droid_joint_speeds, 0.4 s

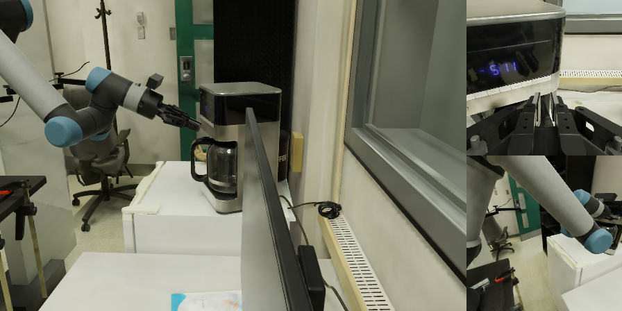R joints -194 -57 105 -201 -78 -6, 779 -1 269, 90 -1 -43, -1 -100 -1, 15. Camera 875 -1031 522, 1 95 -32, 100 -1 1

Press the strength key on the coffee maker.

[-0.06, -0.13, 0.14, -0.02, 0.05, -0.03, 0.07]
